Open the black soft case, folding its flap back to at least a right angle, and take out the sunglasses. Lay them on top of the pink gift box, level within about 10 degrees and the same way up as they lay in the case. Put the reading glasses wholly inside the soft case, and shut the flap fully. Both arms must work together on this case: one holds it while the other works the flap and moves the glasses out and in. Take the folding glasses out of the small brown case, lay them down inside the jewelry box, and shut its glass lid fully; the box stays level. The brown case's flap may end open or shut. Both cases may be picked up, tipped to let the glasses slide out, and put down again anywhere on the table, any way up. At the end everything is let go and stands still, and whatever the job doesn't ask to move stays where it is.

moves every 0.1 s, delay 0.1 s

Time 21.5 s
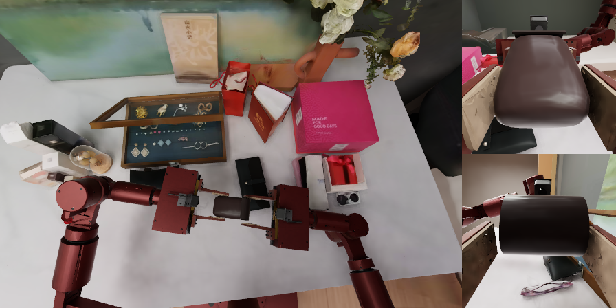C571 R507624257402482512512498599055e590634179 L497624259599509487487501401049e415631200

R500500500500500500495
R500500501500500500495
R500500500500500500495
R500500500500500500495
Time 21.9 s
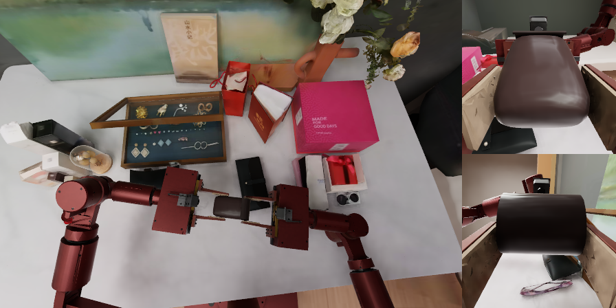C571 R507625258402482512513499599049e590634179 L497624259599509487487501401049e415631200

R500500500500500500495
R500500500500500500495
R500500500500500500509
hold
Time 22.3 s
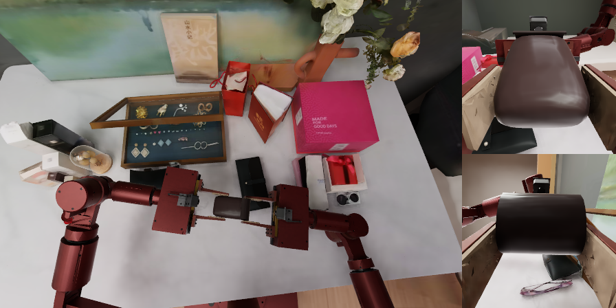C571 R507625258402482512513499599049e590634179 L497624259599509487487501401049e415631200

hold
hold
R502499500500500496500
R504497500499500492500
R506494499498500484500
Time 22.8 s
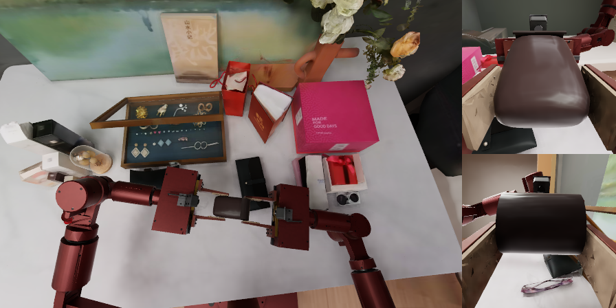C571 R507624258401488512512500599049e593635180 L497624259599509487487501401049e414631200

R507491499498500479500
R507489499499500478500
R505488500498500477500
R501486501499500477500
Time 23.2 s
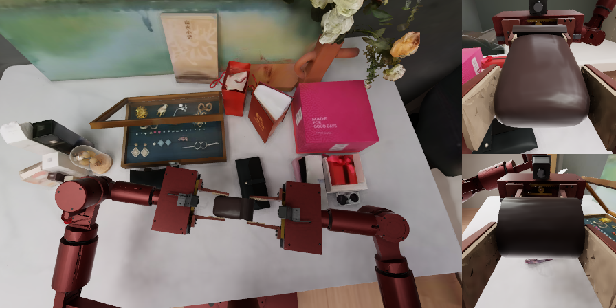C571 R510621257402518512513501599049e599634185 L497623259599508487487501401049e414631200

R499487502499500477500
R495487502499500478500
R493488502498500478500
R491490502498500477500
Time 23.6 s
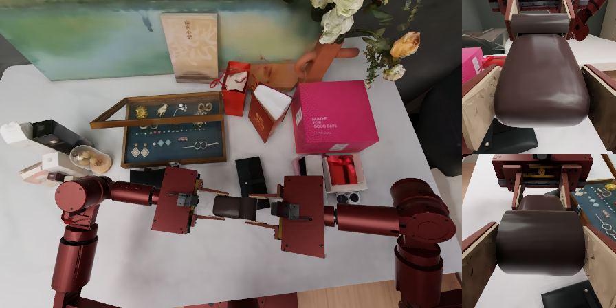C571 R509616257417555510513502599049e597626208 L496624259599509487487501401049e414631200

R489491502499499477500
R487493502499499479500
R488495503499499480500
R491497501499499486500
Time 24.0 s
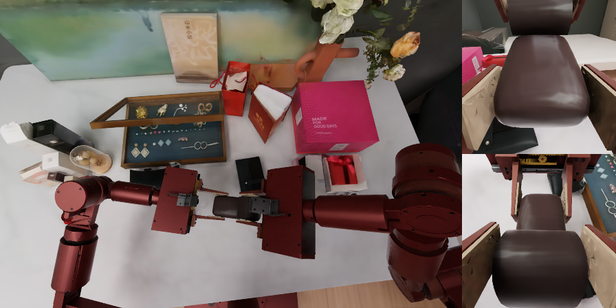C571 R504613258439579507513501599049e587613225 L496624259599509487487501401049e414631200

R494499501500500492500
R498500500500500497500
hold
hold
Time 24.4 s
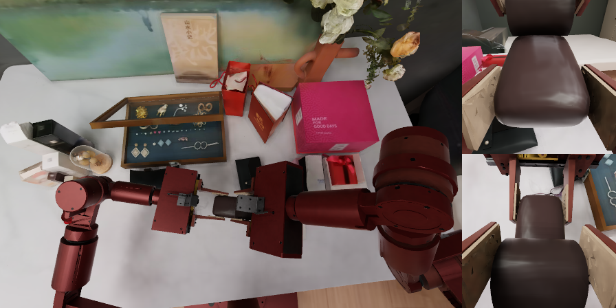C571 R503613258445583507513500599049e582607230 L496624259599509487487501401049e414631200

hold
R500499500501499500519
R500500500500500500519
hold
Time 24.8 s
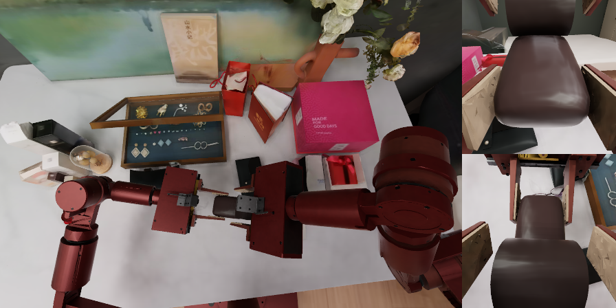C571 R503613258445583507512499599068e582607230 L496624259599509487487501401049e414631200

hold
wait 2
R503494500
R507488499
R513485500499502499500 L493502501500497501490
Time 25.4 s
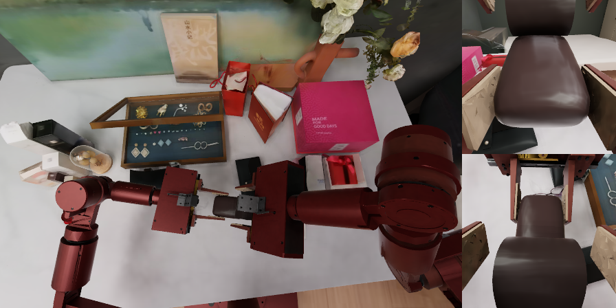C571 R504611258445583507512500599068e582606231 L496624259599509487487501401049e414631199

R517484502498505498500 L486504502499495501490
R516495505497509497500 L473509506499490502490
R513506508495513497500 L463512510499485503490
R511514511493516496500 L456517513498480503490
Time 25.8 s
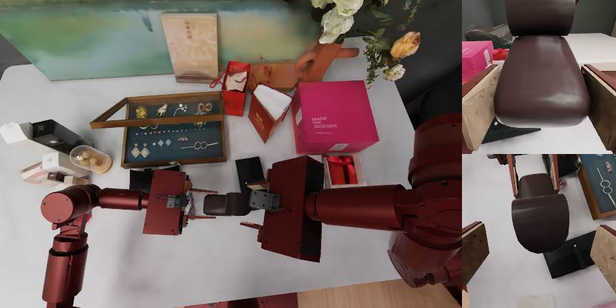C571 R509607259448585509522504597068e582604232 L488626261599511498498500400049e410633193

R510519512492518495500 L452520516498476503490
R510520512492518495500 L450522518499474503490
R510520512493517495500 L449523520499472503490
R510521511493517495500 L449524520498471503490
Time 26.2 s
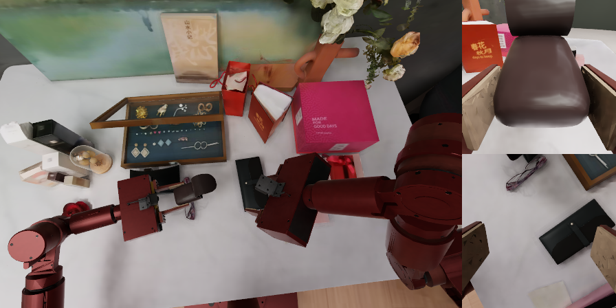C571 R514615265457589512548512587068e583605231 L468634269593515534535499406049e406636175

R510521511492518495500 L448523520499472504490
R509521511492518495500 L455522522498473504490
R509521511492517495500 L461522525497473503490
R509523510493517495500 L473520532496475504490
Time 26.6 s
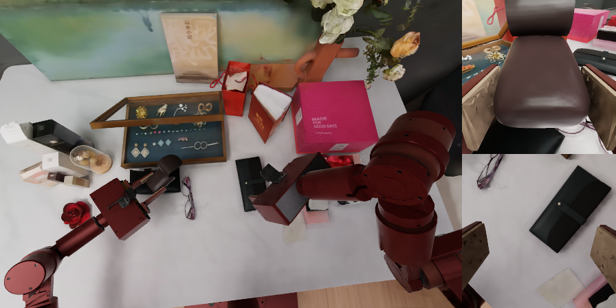C571 R519625270469594511574517565068e582606230 L445645281565522572574500433049e414636161

R507525509493517495500 L483519537495476504490e528500505
R506528507493515495500 L492516538494480504490e528499513
R505529506493515496500 L495516538494483505490
R504531504494514496500 L501514532494489504490
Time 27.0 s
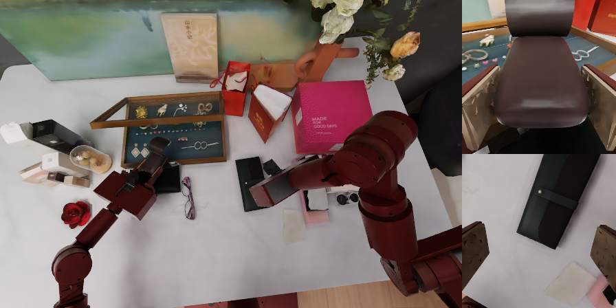C571 R522635274477597508587517546068e580607228 L440652295541531586590499457049e424636163

R504533503494513496500 L504512525494495503490
R503532503494513496506 L504509517495498503490e489501516
R502531503495513497506 L503507511496500502490e478503509
R502523502496509498500 L500505505
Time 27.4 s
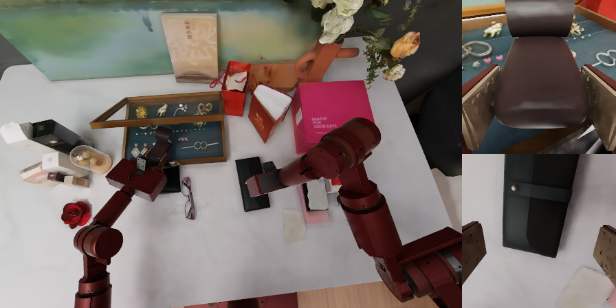C571 R524651276484599503596515523073e579609226 L442658305533541585593500464049e430635172

R501514501497505498500
R500506500 Le491501498
Le491501497
hold
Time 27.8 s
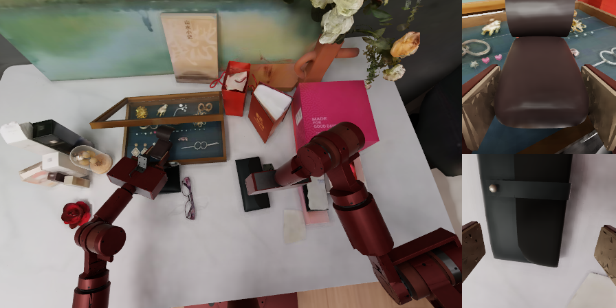C571 R524655275486599500597514518073e578609225 L442657306533541585593500464049e427636173

hold
L500500501497500501490
L501500501494500502490
L501499503490500504490
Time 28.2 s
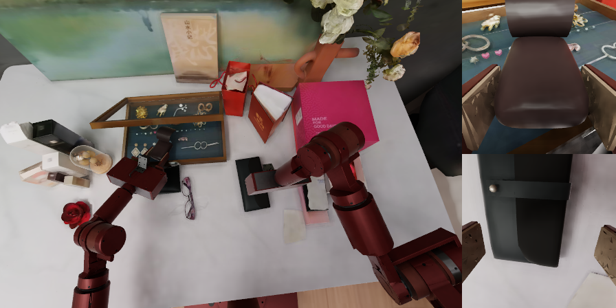C571 R524655275486599500597514518073e578609225 L442658306532546583593500464049e426635176

L501500504487500505490e487499524
L501498505488500505490e479498526
L499498505488500506490
L500497505489500505490
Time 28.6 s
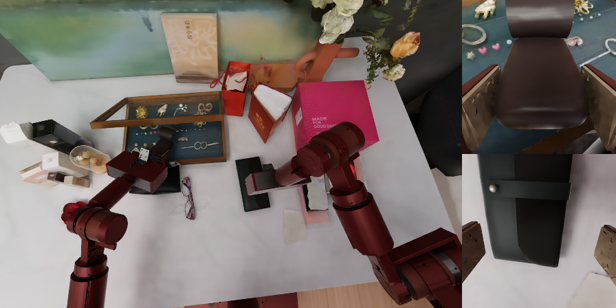C571 R524655275486599500597514518073e578609225 L442658307528561574594500465049e424634185

L501496504489500505490e487493529
L501496504489499505490e483492531
L500496504489500505490
L499497504492500503490
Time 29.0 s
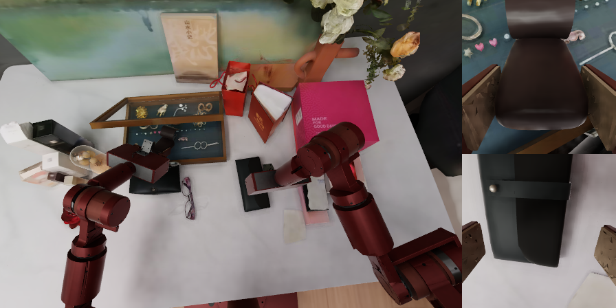C571 R524655275486599500597514518073e578609225 L443656309523576560593500464049e420631198

L499497503494499502490
L499499502497499502490e491496510
Le490499503
hold
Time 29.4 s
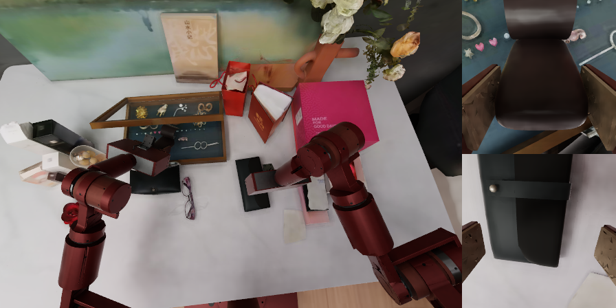C571 R524655275486599500597514518073e578609225 L443655310521580556593501464049e419628205

hold
L498499497
L498497495498500500490
L497496494
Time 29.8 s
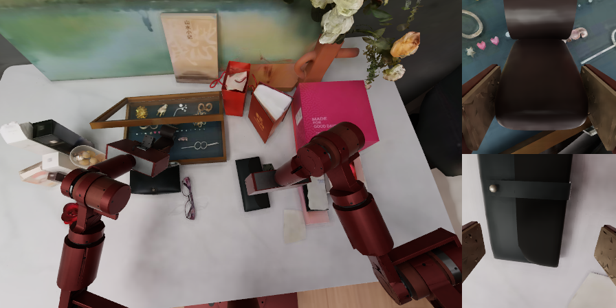C571 R524655275486599500597514518073e578609225 L442656308521581555593500464049e418628205

L497496493498500501490
L497496493497500502490e488498504
L497496493497500501490e487498504
L496496492
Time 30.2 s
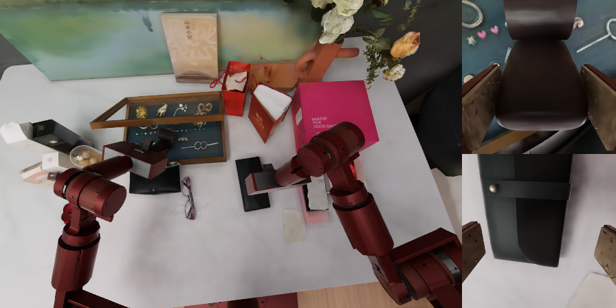C571 R524655275486599500597514518073e578609225 L441654306520583552593500464049e416628205

L496496491499500501490
L496495490
L495494488
L494495487
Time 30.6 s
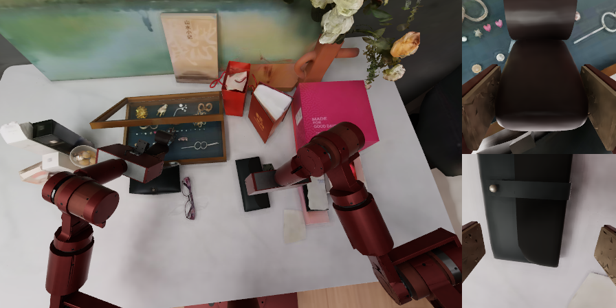C571 R524655275486599500597514518073e578609225 L440651301520583552593500464049e414629204

L495495487e490502495
L495492484e489503491
L494490482502501500490
L494488479504502499490
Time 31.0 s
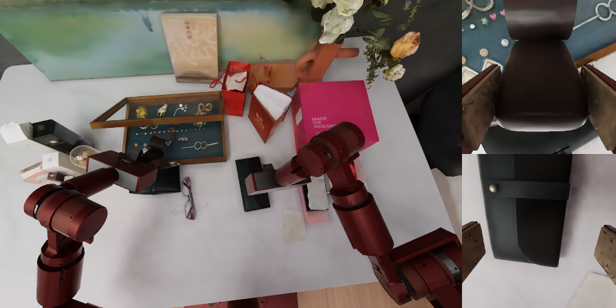C571 R524655275486599500597514518073e578609225 L437647296520583552593501464049e412630201

L494487477504502498490
L496492483
L497495489502501500490
L499497495
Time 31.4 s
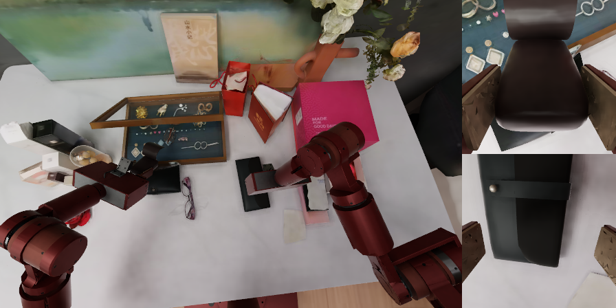C571 R524655275486599500597514518073e578609225 L435643287523580556592501461049e409632195

hold
hold
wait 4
L498502495502499499490
L496504490504499498490
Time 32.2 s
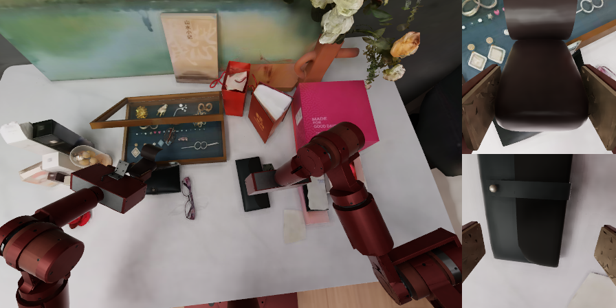C571 R524655275486599500597514518073e578609225 L435643286523579556592501461049e409633190

L492510477509498497490
L489514466514497495490
L487519457516496494490
L485520453517495494490
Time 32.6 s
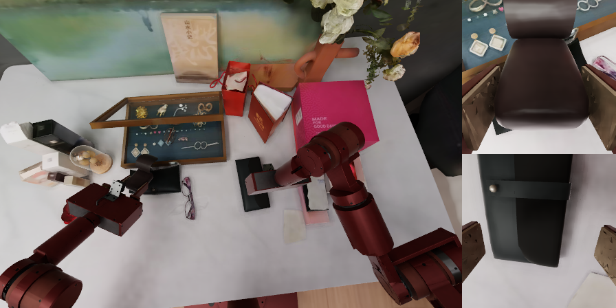C571 R524655275486599500597514518073e578609225 L432647276525567570594502465049e407634165

L486523454516496494490
L487523458515496494490
L490525468511496495490
L493527477509497497490
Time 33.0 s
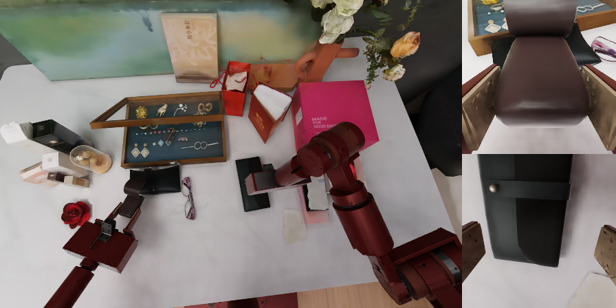C571 R524655275486599500597514518073e578609225 L426655259525545586596501471049e407624126

L495526486506499498490
L497523491504499498490e485495496
L499516496
L500509499
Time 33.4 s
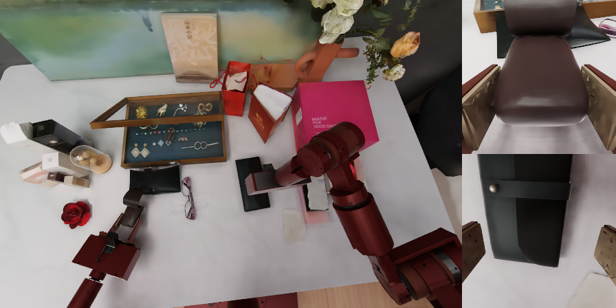C571 R524655275486599500597514518073e578609225 L423666254524537590597500474049e402618120

L500504500500500500519
L500500500500500500519
L500500500500500500506
hold
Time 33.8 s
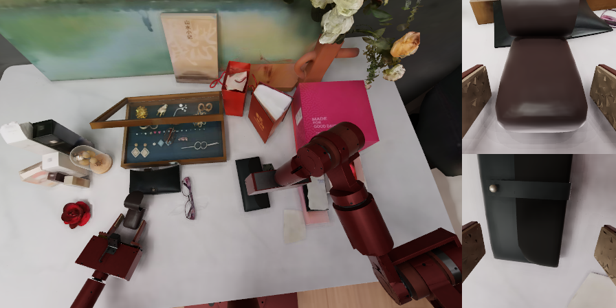C571 R524655275486599500597514518073e578609225 L423667254524536590597500474067e402618119

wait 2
L500495497
L499491494
L497484490
L496478488
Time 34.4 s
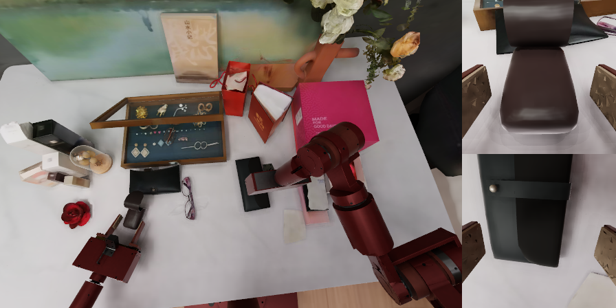C571 R524655275486599500597514518073e578609225 L423662252524535590597500474067e402617117

L497471494
L499463501
L496460525
L492458546499499500500
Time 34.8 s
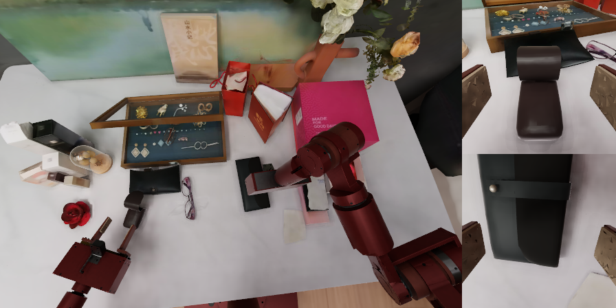C571 R524655275486599500597514518073e578609225 L422648254524537590596500474067e404618121

L502459562497497501490
L513464571496496501490e523547596
L523467559495494501487e526531591
L529467546494493501489
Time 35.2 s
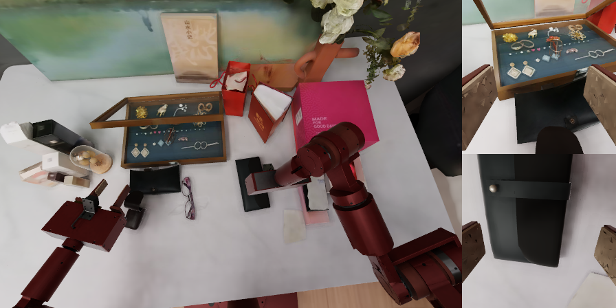C571 R524655275486599500597514518073e578609225 L424634277519542589598499479054e411632147

L527469532493493501486
L522470523493494501488
L517470515494494501486e508495560
L513470510494493501488e500491559
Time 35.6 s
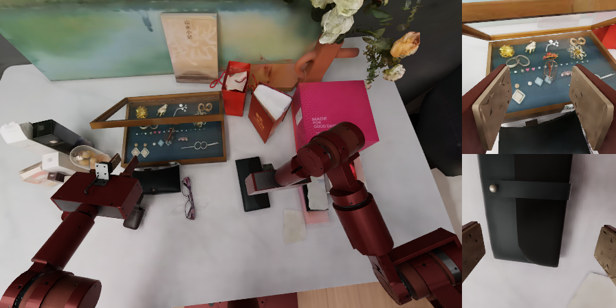C571 R524655275486599500597514518073e578609225 L436620290509553584600498491030e426633182

L513471524493493502486
L516470540493493501488
L517471544494494500488e505467572
L516476543495494500491e496465562
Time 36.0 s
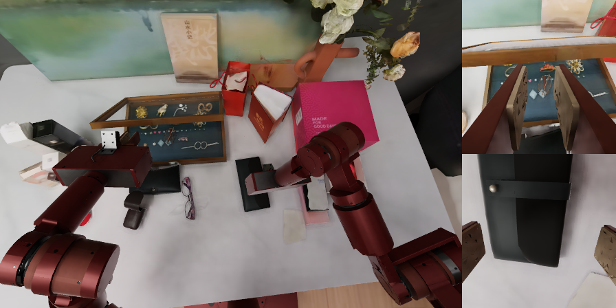C571 R524655275486599500597514518073e578609225 L442610302501561579600499500013e430626205

L513485539496495501491
L511495535496497501493
L508507530498498501500e489484521
L506514527499499500500e482491514
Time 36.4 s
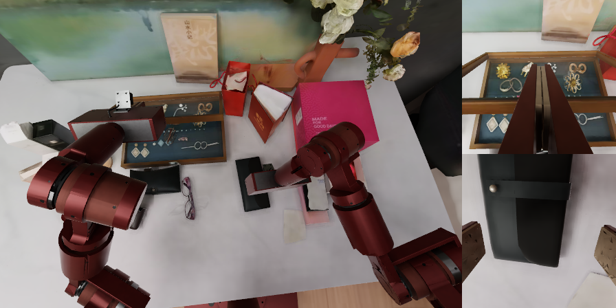C571 R524655275486599500597514518073e578609225 L448606319495566575600500507000e430614224

L504519521
L502520517
L501514511
L501509506e486497504
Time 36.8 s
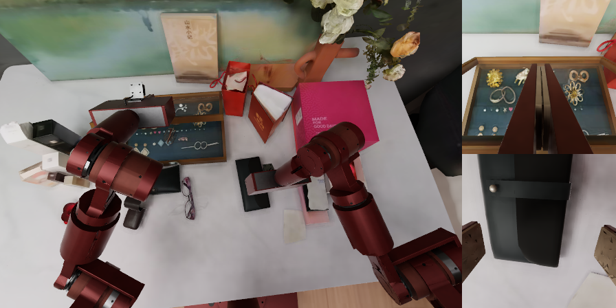C571 R524655275486599500597514518073e578609225 L449614326494567574600500507000e426613226

L501504503e486497505
hold
hold
hold
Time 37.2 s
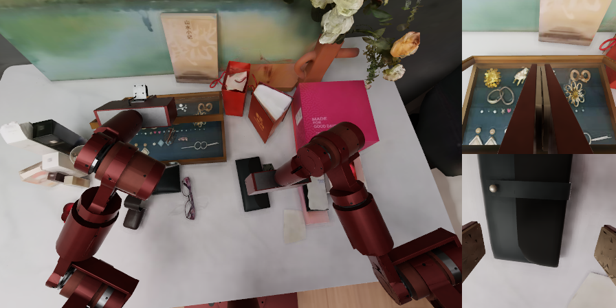C571 R524655275486599500597514518073e578609225 L449615327494567574600500507000e423613227

hold
L500505495
L500509491
L501514487
L501517483
L501523479e487514483
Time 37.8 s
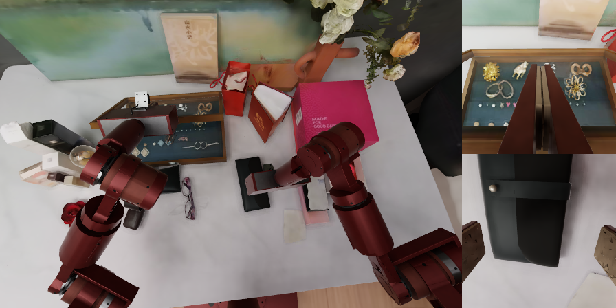C571 R524655275486599500597514518073e578609225 L450621322494567574600500507000e421617222

L502528477e484515479
L502531477
L502533478
L501536480
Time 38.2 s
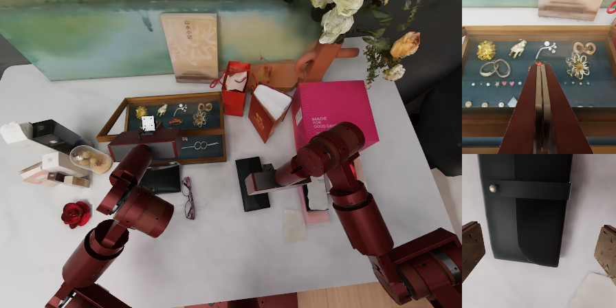C571 R524655275486599500597514518073e578609225 L451633313494567574600500507000e417624212

L501537483
L501538486
L500538488
L500532491
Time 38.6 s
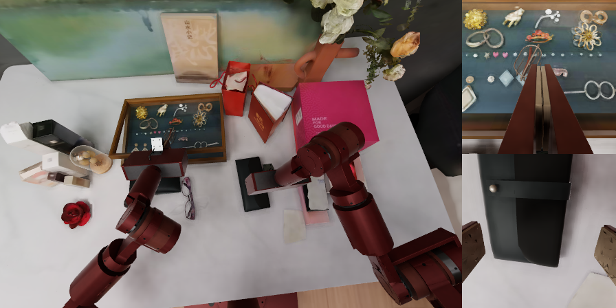C571 R524655275486599500597514518073e578609225 L451649307495567574600500507000e415629202

L500525494
L500518497
L500513498
L500509499
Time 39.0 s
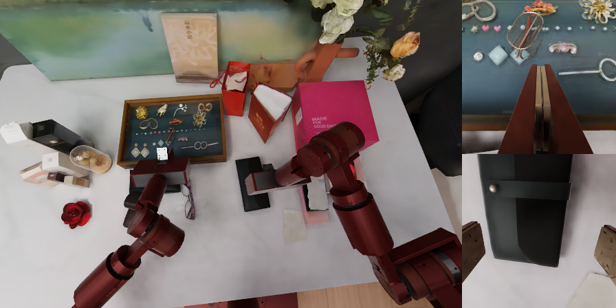C571 R524655275486599500597514518073e578609225 L451657305494567574600500507000e413631197

L500507500
L500503500
L500502499
L500502499
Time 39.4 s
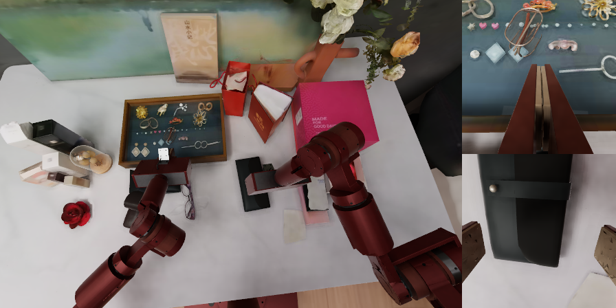C571 R524655275486599500597514518073e578610225 L451658306495566575600500507000e413631196

hold
L500502499
L500502499
L500502499
L500502499
hold
L500502499
L500502499
L500502499
L500502499
R500506501501500500494 L500495497
R499512503502501501494 L500489496
R498516504502501501488 L501479491502501500500
R498519503502501500489 L502473486503503500500
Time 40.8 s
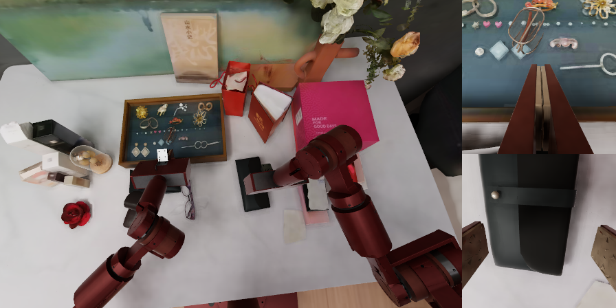C571 R522658276484599503597515517061e578611223 L451653303495566575600500507000e412631194

R499516502 L506474473508508500500
R500512500 L510475462513513499500
R501508500500500500483 L514482453514516499514
R501507500500500500483e507501503 L517483451515518498507
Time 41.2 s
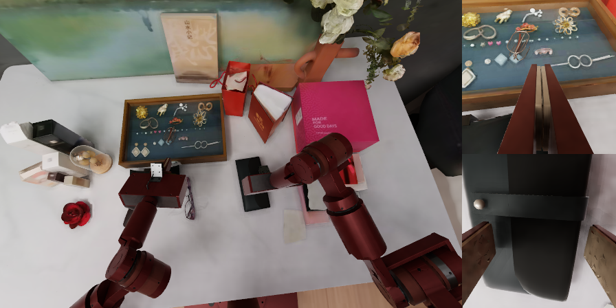C571 R522663277484599504597515517053e578612222 L454643291507555584600499492004e405633183

R500504500500500500495e507500504 L524487451515518496517
L528490452515518496519e474490440
L531493453514519495525e482487444
L532494454513519494521
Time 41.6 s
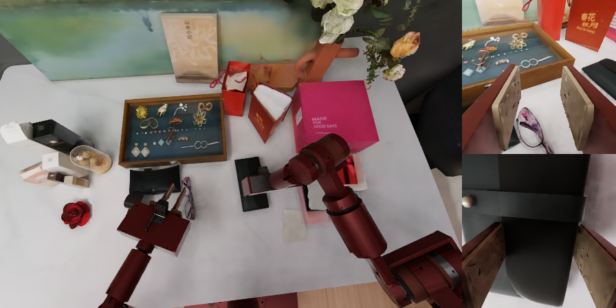C571 R522665277485599504597515517044e579612223 L468636268538529588592498461042e391630156

L525495463511515496518
L520497469509512498513
L513497480506509499507
L509499487503505499500
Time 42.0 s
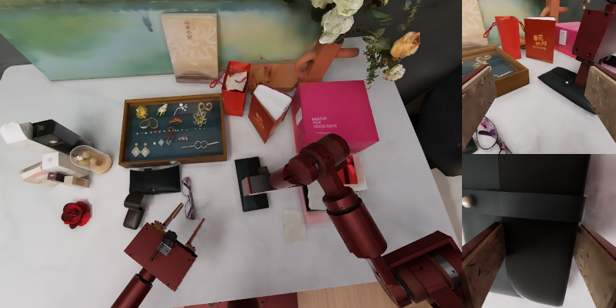C571 R522665277484599504597515517044e579612223 L477634255556515582583500444063e392626140

R500500500500500500484 L504499495e514498486
R500500500501500500484e504500503 L501500498
R500500500500499500489e504500503
R501501500500499500490
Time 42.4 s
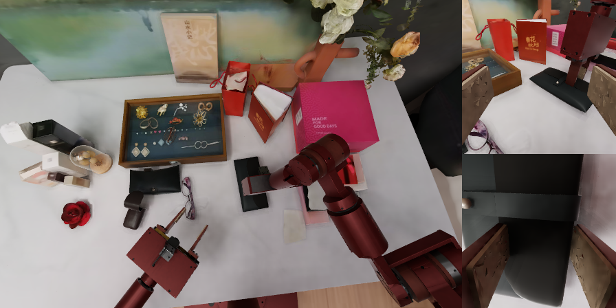C571 R522665277484599505597515517039e580612223 L477634254556514581582501443064e395625135

R500501500500500500490
R500499499
R500497499
R501496500499500503490
R501496500499500506490
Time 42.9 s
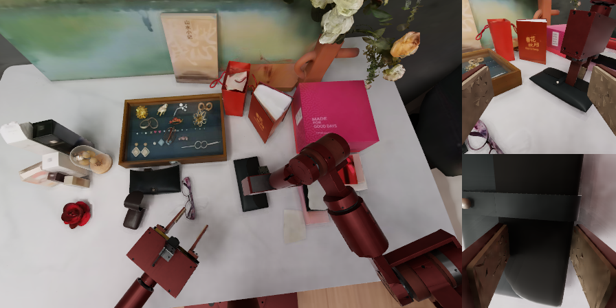C571 R522664277483598504597516517038e582613223 L477634254556514581582501443064e396625135

R503497501498500511490
R504498501497500515490
R506499500497500515490
R505498500497500515490
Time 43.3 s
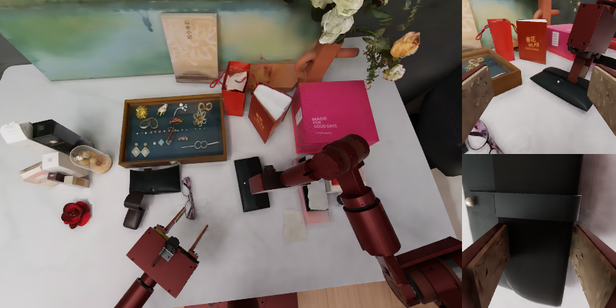C571 R524663277464593500592535517038e588617221 L477634254556514581582501443064e396625135

R503499500498500512490
R503500500499501508490
R502500500499500503514
R500500500500500500512
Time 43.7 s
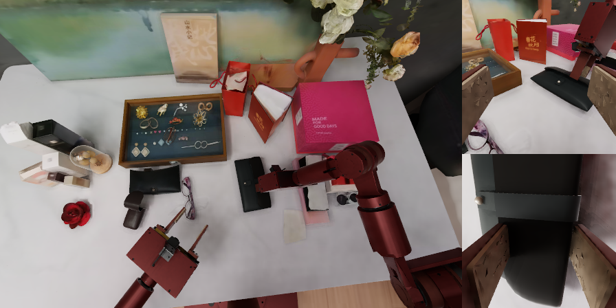C571 R525663277453588499587547515047e592620218 L477634254556514581582501443064e396625135

hold
hold
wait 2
R499503499
R498505499
